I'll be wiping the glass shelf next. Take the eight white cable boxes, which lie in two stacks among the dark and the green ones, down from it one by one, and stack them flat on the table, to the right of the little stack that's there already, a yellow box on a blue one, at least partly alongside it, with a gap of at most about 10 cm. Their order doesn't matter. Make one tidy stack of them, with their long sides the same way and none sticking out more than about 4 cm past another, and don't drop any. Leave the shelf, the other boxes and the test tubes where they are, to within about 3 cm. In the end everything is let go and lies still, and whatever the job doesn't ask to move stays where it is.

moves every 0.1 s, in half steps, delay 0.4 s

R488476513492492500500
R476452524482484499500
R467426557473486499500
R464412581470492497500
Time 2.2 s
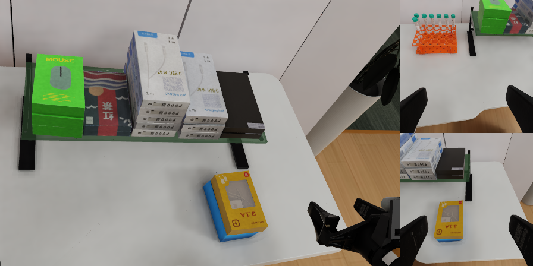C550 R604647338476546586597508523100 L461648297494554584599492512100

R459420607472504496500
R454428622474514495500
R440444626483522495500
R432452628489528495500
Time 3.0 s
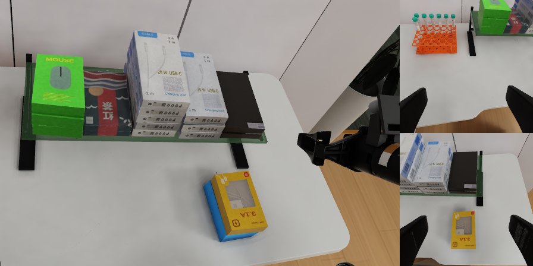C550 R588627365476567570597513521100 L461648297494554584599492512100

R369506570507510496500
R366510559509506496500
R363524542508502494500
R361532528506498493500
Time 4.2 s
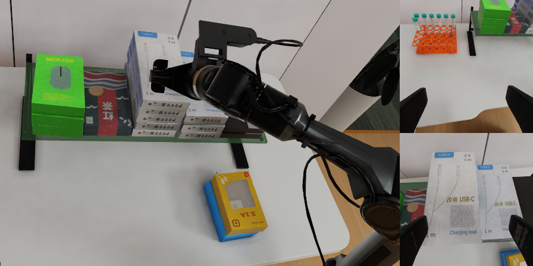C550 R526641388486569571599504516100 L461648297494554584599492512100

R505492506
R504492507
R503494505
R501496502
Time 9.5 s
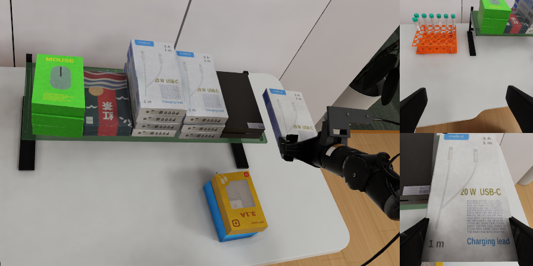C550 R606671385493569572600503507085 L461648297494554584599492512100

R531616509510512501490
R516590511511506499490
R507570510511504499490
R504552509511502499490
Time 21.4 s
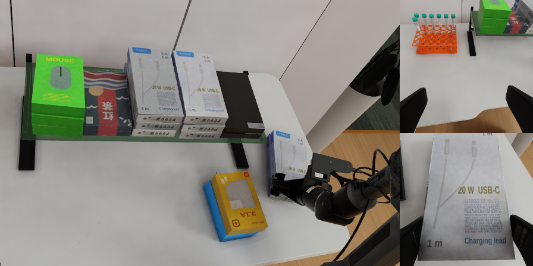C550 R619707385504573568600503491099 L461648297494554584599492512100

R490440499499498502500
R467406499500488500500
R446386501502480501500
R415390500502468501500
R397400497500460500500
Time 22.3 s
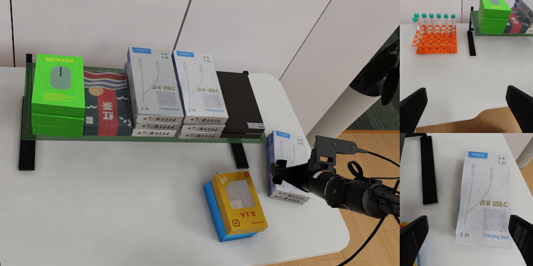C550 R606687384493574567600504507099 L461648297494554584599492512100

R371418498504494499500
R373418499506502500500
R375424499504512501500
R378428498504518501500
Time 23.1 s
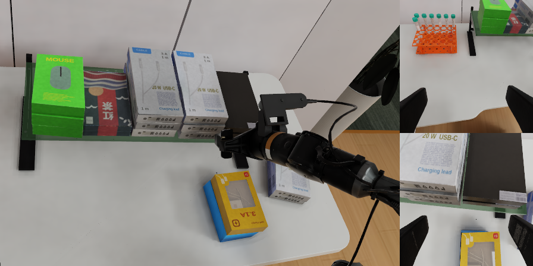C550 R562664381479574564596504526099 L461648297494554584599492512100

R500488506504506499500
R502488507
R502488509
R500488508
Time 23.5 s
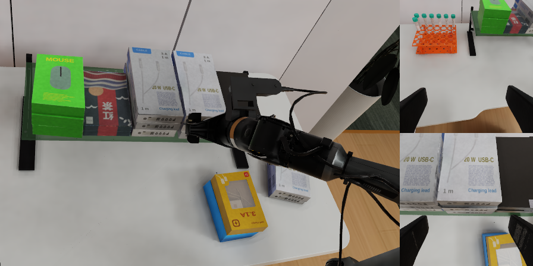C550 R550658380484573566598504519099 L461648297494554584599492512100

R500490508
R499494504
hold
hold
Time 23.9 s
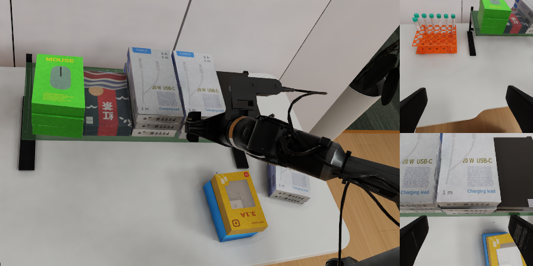C550 R550658380485573567598504517099 L461648297494554584599492512100

hold
R504518501498494499500
R508534502498486499500
R510550501497480497500
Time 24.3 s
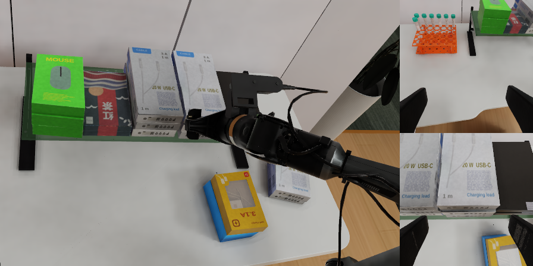C550 R550657381485572568598504517099 L461648297494554584599492512100

R510556501499478498500
R506534502500484500500
R501514502501490502500
R498500506501494502500
R500498508
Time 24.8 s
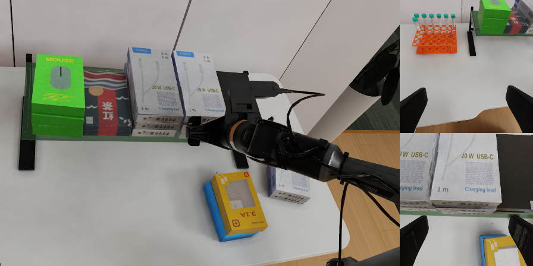C550 R552664381483574565597502524099 L461648297494554584599492512100

R499498512
R496498515
R493498519
R492500521
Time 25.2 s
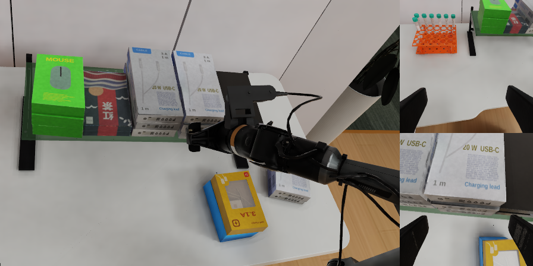C550 R552666382480574565596502527099 L461648297494554584599492512100

R487500517
R484502512
R481500507
R480500503
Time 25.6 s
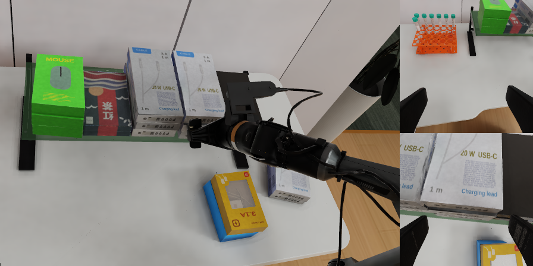C550 R552666384481573565596501528099 L461648297494554584599492512100

R480500505498506506500
R479502507496512505500
R493502510497518503500
R506500516499520502500
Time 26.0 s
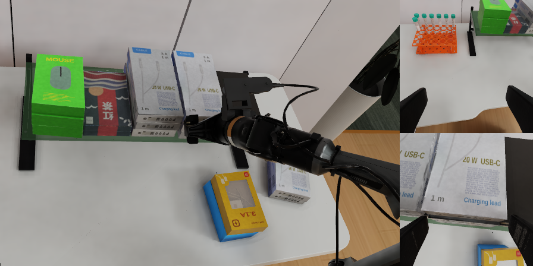C550 R550666386481573565596501528099 L461648297494554584599492512100

R509500511500514500500
R507500506500508500500
hold
hold
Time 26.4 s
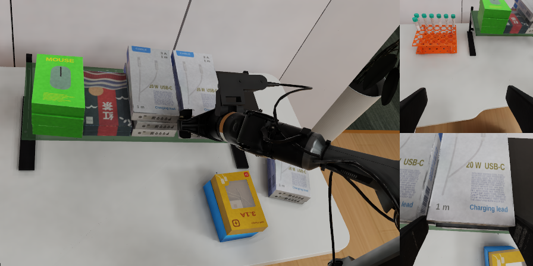C550 R548666388484573566598503520099 L461648297494554584599492512100

hold
hold
R500500500499500502471
R500500500499500502471
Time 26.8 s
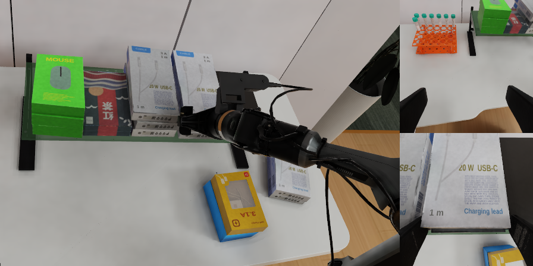C550 R549666389486573567598503517099 L461648297494554584599492512100

R500500500500500500482
R500500500500500500486
R500500500500500500486
R500500500500500500486
R509476498500498500490
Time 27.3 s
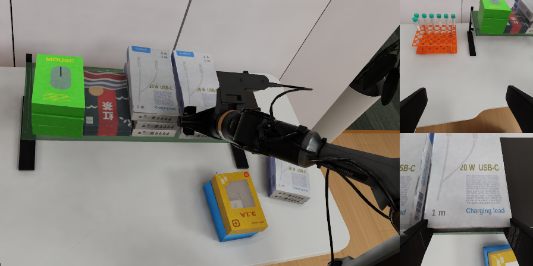C550 R549666389486573567598503517085 L461648297494554584599492512100

R520452497500496500490
R555432489500490500490
R588422484499488502490
R625442478499488502490
R648470470498490499490
R653502467496494499490
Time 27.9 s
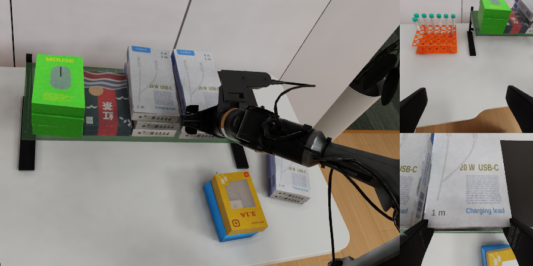C550 R551661389485573566598503520085 L461648297494554584599492512100

R649516468500498500490
R642534470502508501490
R639546474503516503490
R623570479503524503490
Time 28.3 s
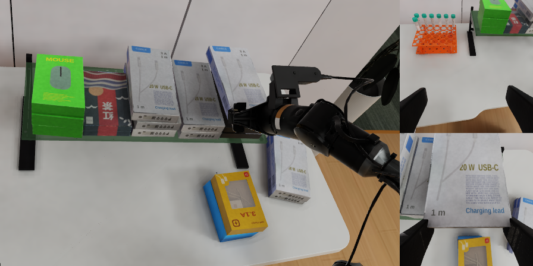C550 R575653385484575564598503522085 L461648297494554584599492512100

R611590482506528502490
R589612488508530502490
R577626493508528502490
R556624502508522502490
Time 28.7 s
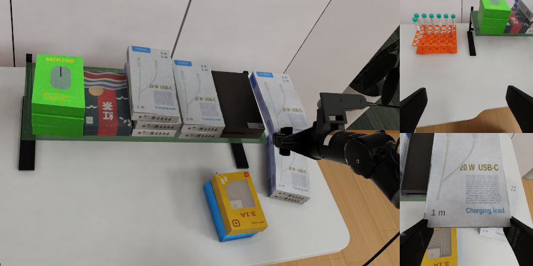C550 R600662380489577563599503513085 L461648297494554584599492512100

R543618504508518500490
R529594506510514501490
R523574507510510501490
R514550508510508501490
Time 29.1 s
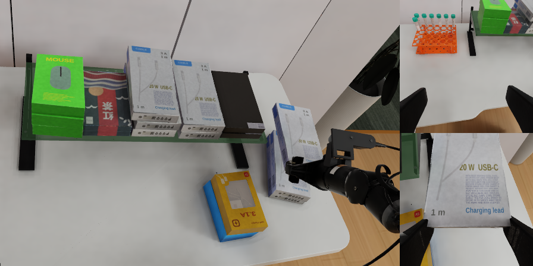C550 R613683377499577563600503498085 L461648297494554584599492512100

R508538509508504500490
R507520506507502498490
R506512500
R506508495
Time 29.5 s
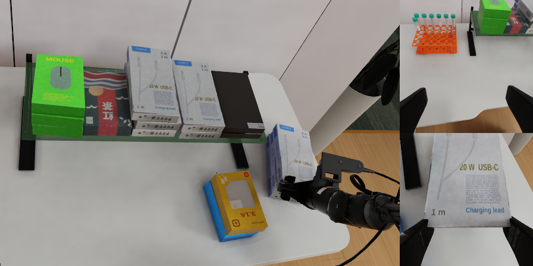C550 R617699376503577564600504491085 L461648297494554584599492512100

R504506493
R504504493
R504504493
R504504495
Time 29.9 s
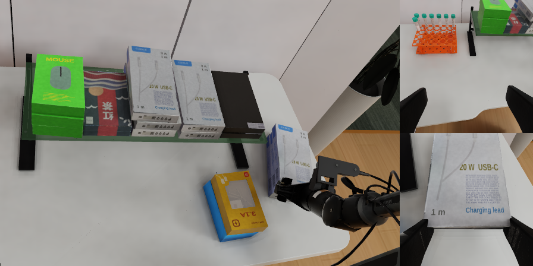C550 R617700378503575567600503492085 L461648297494554584599492512100

R502504494
R501502496
R501502496
hold
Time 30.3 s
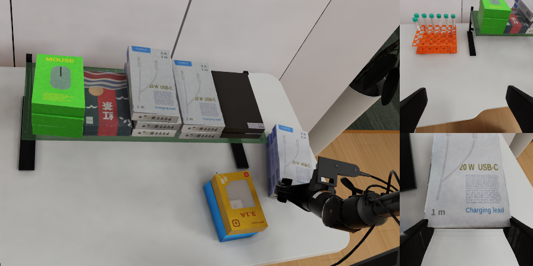C550 R618701378503574567600503492085 L461648297494554584599492512100

hold
R501502498499500502516
R501502498499500502516
R500500500499500502511
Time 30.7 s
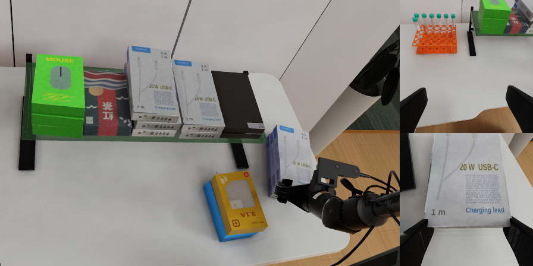C550 R618701378504574567600503491085 L461648297494554584599492512100

R497498503
R497498503
R499498504
R499498504
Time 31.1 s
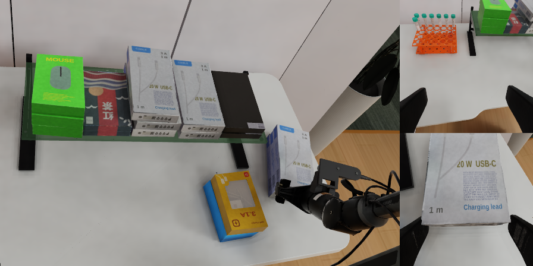C550 R618701377504575566599504489099 L461648297494554584599492512100

R497468503
R494438505
R469404508502488501500
R445386509502476501500
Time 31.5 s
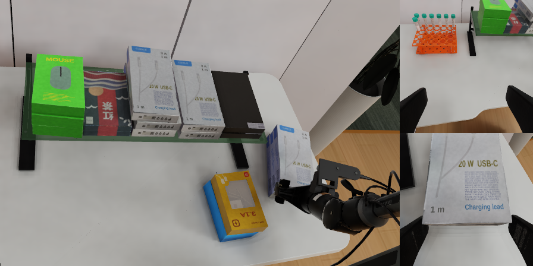C550 R618701377503575566599504491099 L461648297494554584599492512100

R416392509500466500500
R397404510500458500500
R380414511499460502500
R371418513501460502500
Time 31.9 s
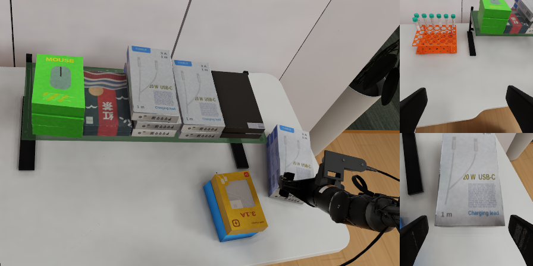C550 R615689378500574567600503496099 L461648297494554584599492512100

R365420515503468503500
R362422516504472501500
R362430516504482501500
R362436516502488501500
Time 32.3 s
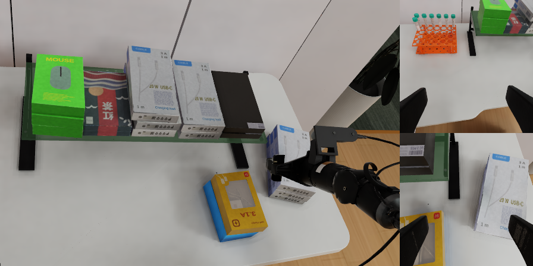C550 R599677379486575565599504516099 L461648297494554584599492512100

R360440516
R360440518
R358450517501506502500
R356458517501512502500
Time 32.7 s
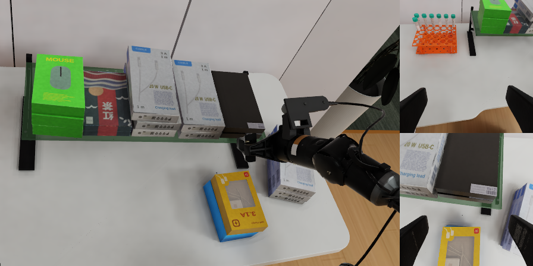C550 R573664382475574563594504533099 L461648297494554584599492512100

R356474517502518501500
R358486515502522501500
R380496513502522501500
R397502510502522501500
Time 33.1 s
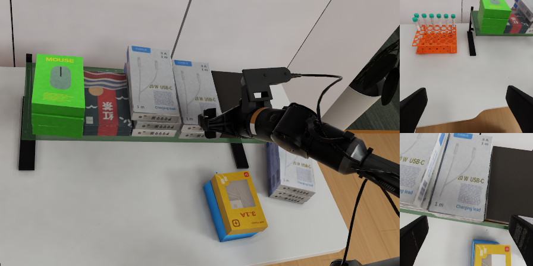C550 R549656385475574563595504532099 L461648297494554584599492512100

R440500506502514501500
R472496502502508501500
R494492500
R498490499
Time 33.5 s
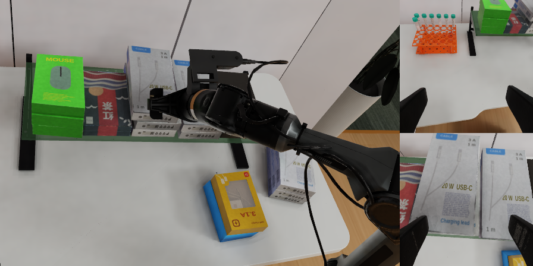C550 R527656388483573566598504521099 L461648297494554584599492512100

R500490500
R500490500
R500492500
R498494499
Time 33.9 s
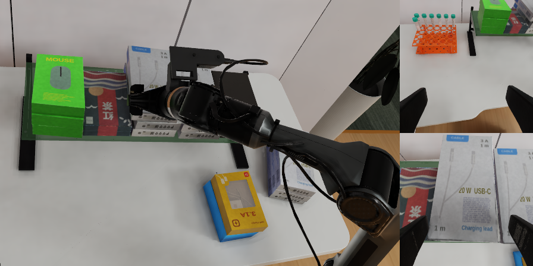C550 R523657389485573566598504518099 L461648297494554584599492512100

R498496499
hold
hold
hold
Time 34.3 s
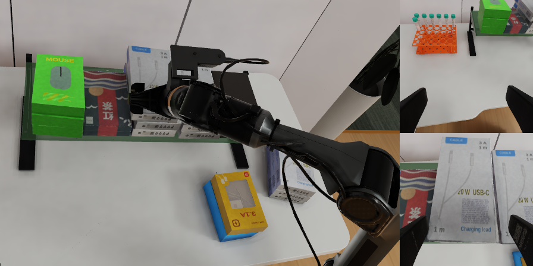C550 R523656389485573567598504518099 L461648297494554584599492512100

R491512508500504500500
R482524518500510500500
R484538518501508498500
R492548514
R497546510
R500542508
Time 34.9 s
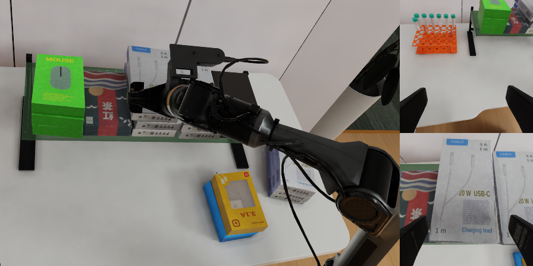C550 R522657390486572568599504516099 L461648297494554584599492512100

R498532506
R497522503
R499514502
R501512502
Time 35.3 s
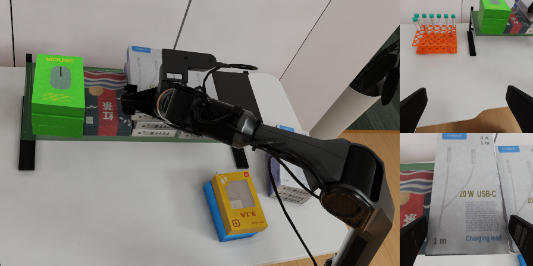C550 R521663392489572568599502513099 L461648297494554584599492512100

R501512502
R501512502
R501510502
R501506502
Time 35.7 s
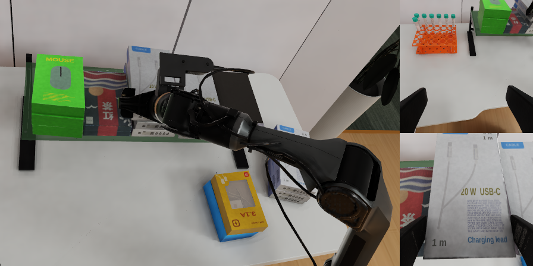C550 R521664392489572568599503513099 L461648297494554584599492512100

hold
hold
hold
hold
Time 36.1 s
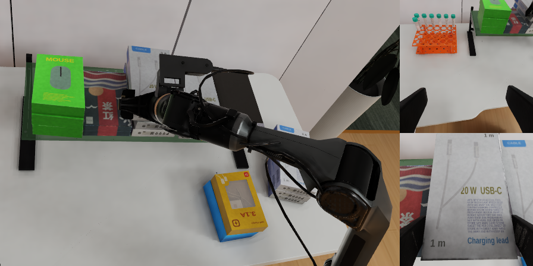C550 R521665392489573568599503514099 L461648297494554584599492512100

R500500500500500500471
R500500500500500500471
R500500500500500500479
R500500500500500500480
R500500500500500500480
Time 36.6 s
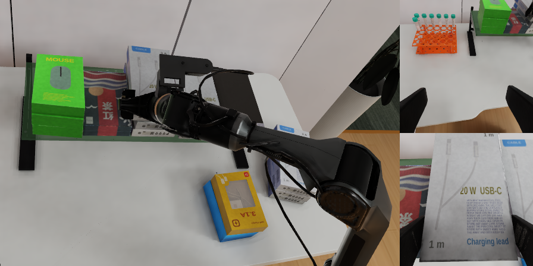C550 R521666392489573568599503514092 L461648297494554584599492512100

R506476500
R513452498500498500490
R547430495500490500490
R579410494499484502490
R619420491499482502490
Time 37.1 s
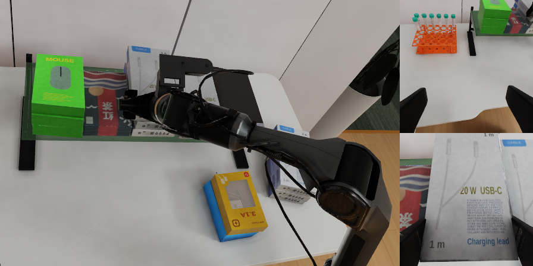C550 R521666392489573568599502514090 L461648297494554584599492512100

R639442488499478502490
R646470486499480502490
R646486484499482504490
R644498483499488504490
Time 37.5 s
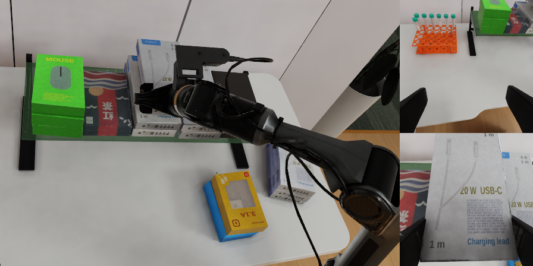C550 R532655392485573567598501521090 L461648297494554584599492512100

R644504483501492504490
R642510485501500504490
R641514487503506505490
R639522488503514505490
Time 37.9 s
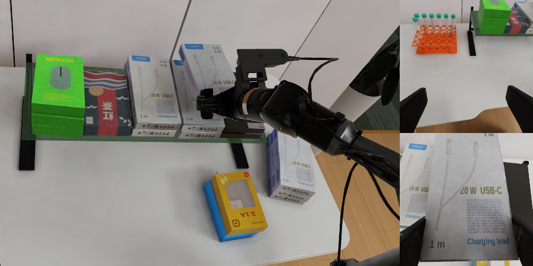C550 R559652390480574564596501529090 L461648297494554584599492512100

R639528488503520505490
R628546491505528504490
R621564493505532504490
R603588497507534504490
